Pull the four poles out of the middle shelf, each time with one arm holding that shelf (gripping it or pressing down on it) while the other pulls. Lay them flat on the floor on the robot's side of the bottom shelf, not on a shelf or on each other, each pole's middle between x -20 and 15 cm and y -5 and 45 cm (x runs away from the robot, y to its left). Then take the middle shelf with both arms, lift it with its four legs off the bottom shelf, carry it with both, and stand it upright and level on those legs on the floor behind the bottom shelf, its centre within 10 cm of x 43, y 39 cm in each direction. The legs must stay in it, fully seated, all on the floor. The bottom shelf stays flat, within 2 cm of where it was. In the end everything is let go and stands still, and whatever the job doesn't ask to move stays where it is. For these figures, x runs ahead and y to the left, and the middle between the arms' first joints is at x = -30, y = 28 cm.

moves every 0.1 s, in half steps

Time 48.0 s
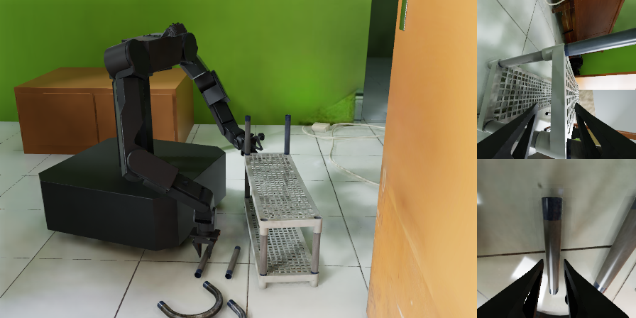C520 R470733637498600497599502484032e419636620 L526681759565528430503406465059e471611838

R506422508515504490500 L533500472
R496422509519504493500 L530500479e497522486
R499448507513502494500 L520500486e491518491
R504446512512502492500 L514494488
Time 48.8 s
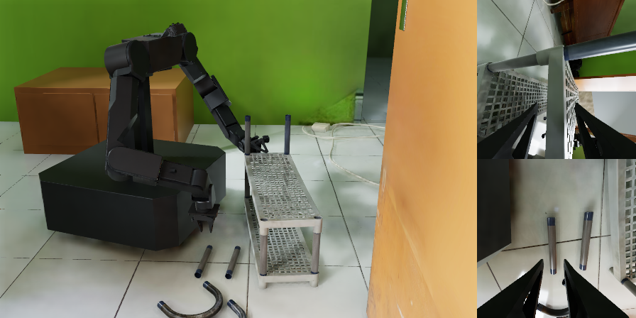C520 R471710642505598517598498480034e406631613 L532682754566528430502406465059e470616835

R496438529521502494511 L504498496501502497494e484512499
R499426530524504490507 L504498498497498499494
R498452514514502493500
R498454519513502494509e482484482 L501500502502500499494
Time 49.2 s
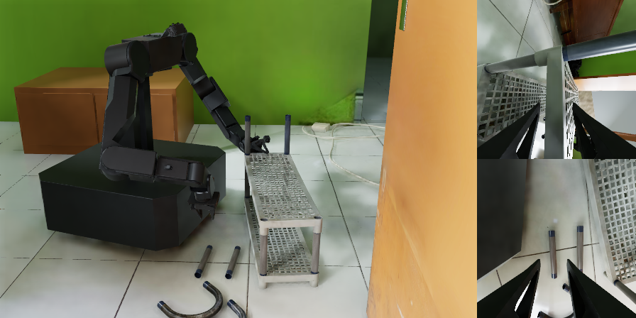C520 R472699647510595530597497477043e402630611 L532681754566527430502406466051e469617834

R495444534521502494509e479482481 L500498500502500499489
R495432534521500489506 L502496499500502500489
R493454526515502495500 L499496498500502500492e483508502
R497458530515502495509 L502496499500500500489e480510501
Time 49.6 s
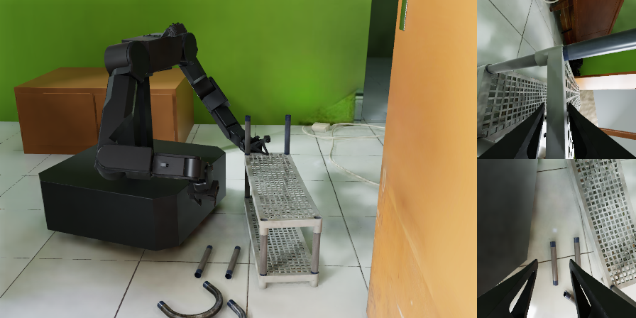C520 R473690654514590542597497476051e400628610 L533681754565528430501407465035e468617834

R504448543521502494509 L502496499497496499489
R504440549524502490506e487492493 L496502496498500501489
R506444557524502490505e490498498 L494504496499502503494
R504452556522500491500 L494504496501502502494
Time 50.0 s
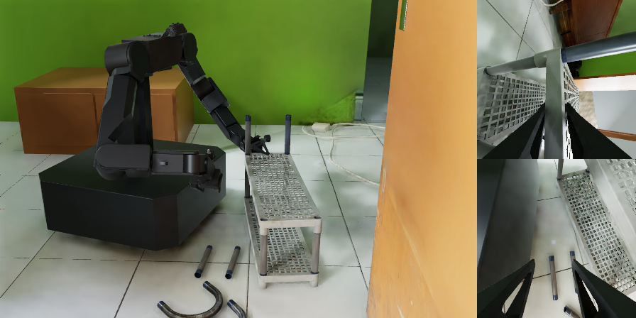C520 R476679662520582554596495472060e399629610 L533681754566527430501406465032e467618834

R505456564523500493500 L496502497500500500494
R511462575526502494500 L496506500500500500505e481512498
R516464581527502491500 L494508501e479514497
R514466582528500493500 L495510503
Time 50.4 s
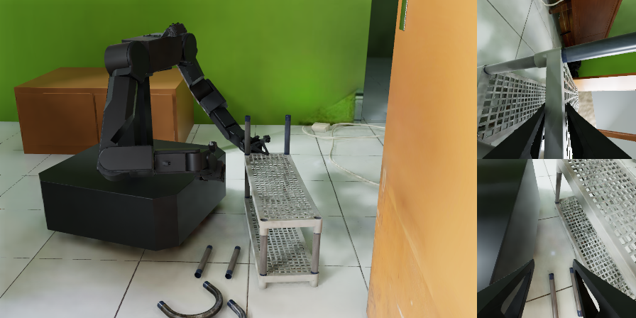C520 R479674673524573564595495470061e400632613 L533681754566526430501406466032e464620834

R504478554518500496500 L496506502
R510480551517500494500 L496510504
R513480561520502495500 L496512504
R520478580523502493500 L494514505
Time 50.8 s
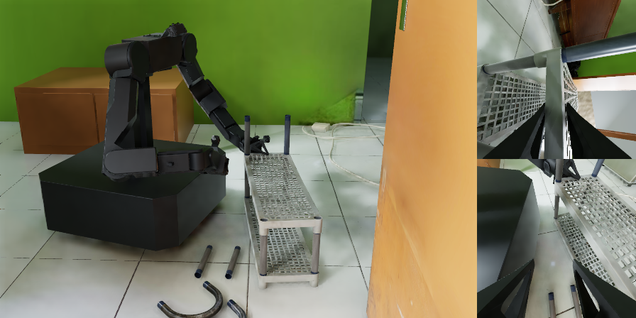C520 R483670686528562573595495468061e403637619 L532681754566525430501406467032e464620834

R510484555518500496500 L495514507
R509488549514502497500 L495514507e484508499
R515486557518504496500 L495514507e483510497
R518482576524502495500 L496514506
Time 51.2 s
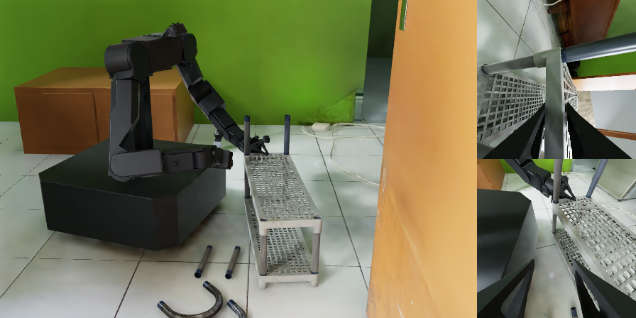C520 R488665697532551580594493466061e405642626 L532681754566525429500405467032e462621833

R509490554517502498500 L495514507
R511496544513502500500 L496514506
R513494556517502498500 L496514506
R518488576523502497500 L496514506
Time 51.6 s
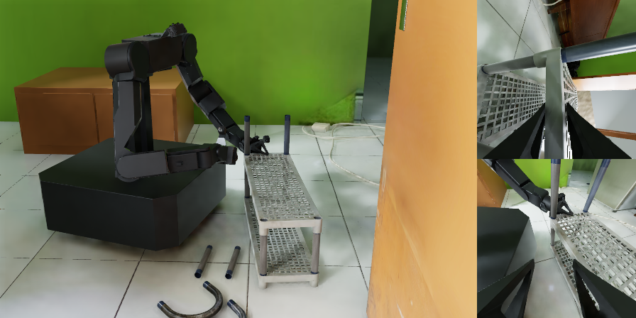C520 R492663705535543583593494464061e408645633 L532681754566525429500405467032e462621833

R506490557517502498500 L496514506
R508498547515502499500 L496512506
R512496555519502497500 L496514506
R519490573521502498500 L496512506e486508498
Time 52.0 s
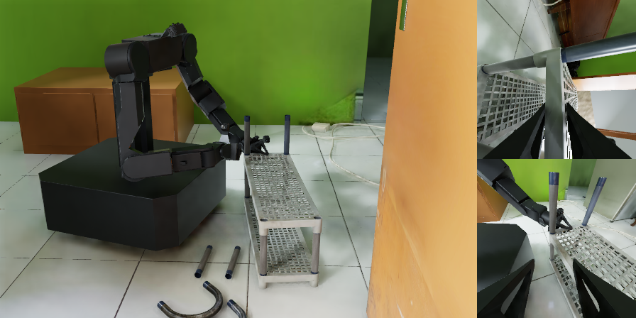C520 R497659718538529588592495462061e411649643 L532681754566525429500406467032e462621833

R508492556516500501500 L496512506e483508497
R509496549515502499500 L496512506
R516498555519504497500 L495512507
R515494571522502500500 L495512507
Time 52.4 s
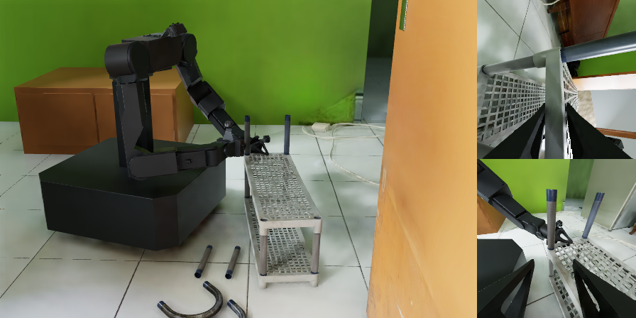C520 R501657729540516590591496460061e415651651 L532681754566525429500406467032e461622833

R506496557516500501500 L495512507
R506504539512500501500 L494512505
R507508532509502500500 L494512505
R509506536510502502500 L494512505
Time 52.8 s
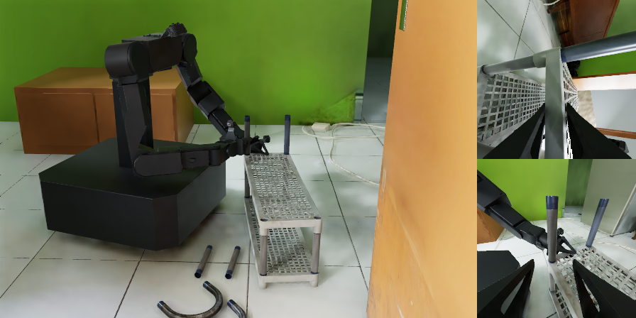C520 R503657736541510591591497459061e417652657 L532681754566525429500406467032e461622833

R506498535511500499500 L494512505
R504502527507500501500e513498504 L494512505
R503506519505500502500e511498499 L494512505
R501500515506498499500 L494512505
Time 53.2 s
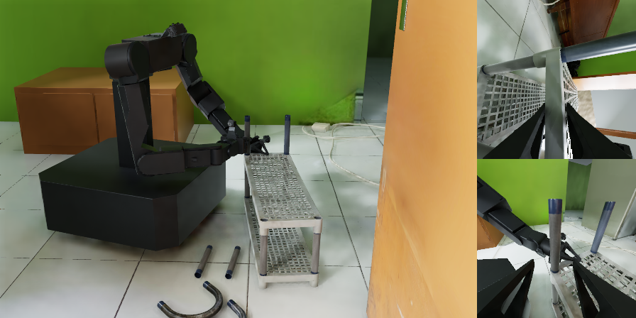C520 R504656742541503591591499459061e420652660 L532681754566525429500406467032e461622833

R507502510 L496512504e483510497
R505502515504500500500 L494512505e483510497
R506496517506500499500 L494512505
R504500512 L494512505
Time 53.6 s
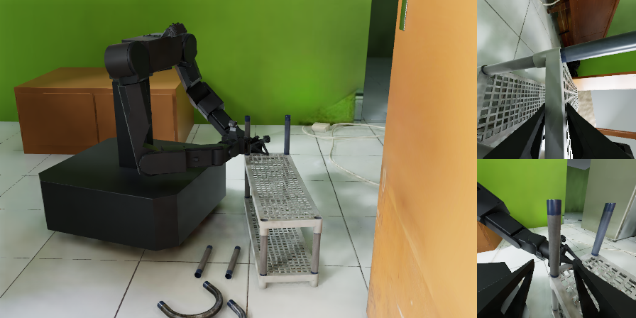C520 R505656744542500591591500458061e421652661 L533681754566525429500406467032e459623833

R503500505e509498491 L494512505
Re505498488 L494512505
L494512505
R497504490 L494512505
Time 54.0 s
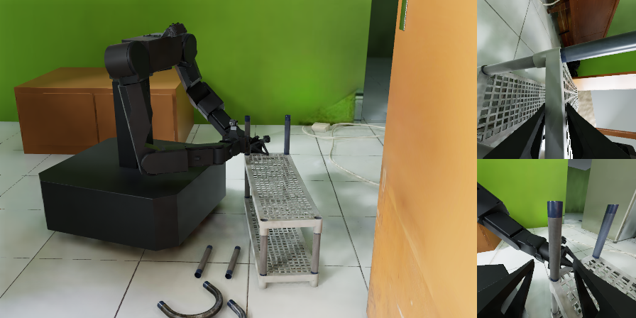C520 R506656746541500591591499459061e423652661 L533681754566525429500406467032e459623833

R498504492 L494512505
R498504492 L494512505
R498502496 L494512505
L494512505
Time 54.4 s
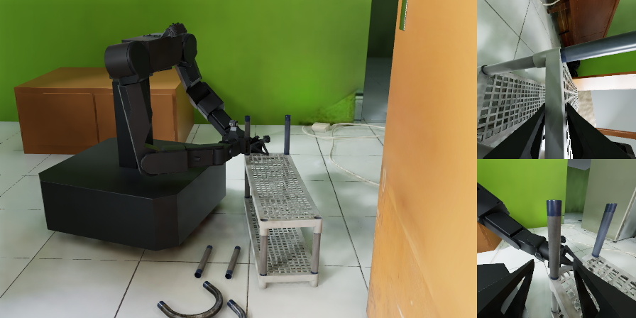C520 R506656745542500591591500458061e423652660 L533681754566525429500406467032e459623833

L494512505
L494512505
R507500519 L494512505
R516498537 L494512505
R521498555 L494512505
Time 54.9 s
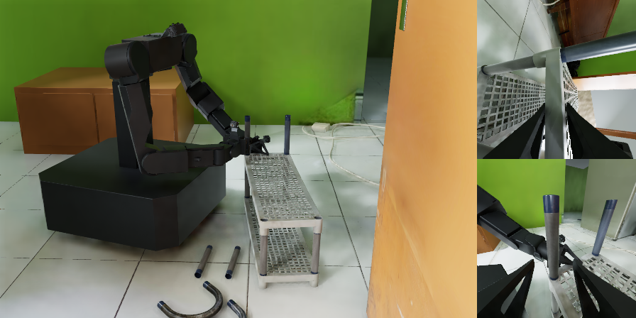C520 R507657747543501590590501457061e424652662 L533681754566525429500406467032e459623833

R523490564 L494512505
R520492548e540490518 L494512505
R512498532e532490502 L494512505
R503500519499498498485 L494512505
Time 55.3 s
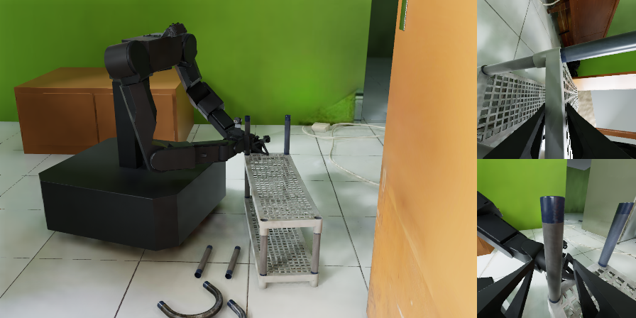C520 R510656755542500591591500458058e430650665 L533681754566525429500406467032e459623833

R502502508500500500485 L494512505
R501500506498498501460 L494512505
R499500507498498501460e511496495 L494512505
R501496506500500500467 L494512505
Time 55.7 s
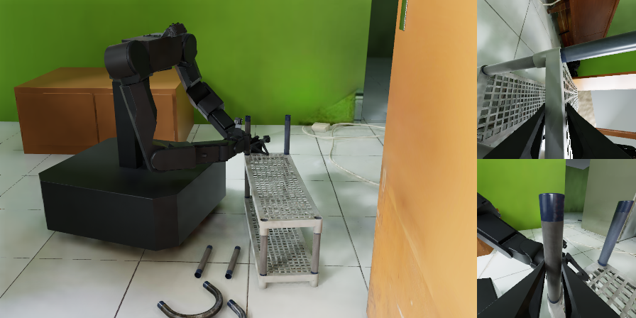C520 R511656755543500590590501457024e430650665 L533681754566525429500406467032e459623833

R499498507499498498477 L494512505
R501498506500498500477 L494512505
R502498504500500500477 L494512505
R502494504 L494512505
R499486503 L494512505
R499472503 L494512505
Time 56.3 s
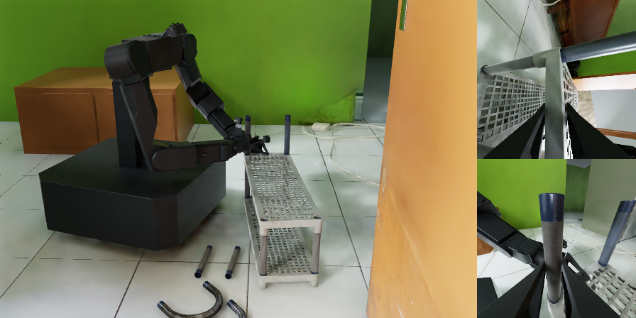C520 R511656756542502591591501458023e431650664 L533681754566525429500406467032e459623833

R500460500 L494512505
R500436500e507496487 L494512505
R499416503506500495490e511494486 L495512507
R495434503504496489490 L495512507
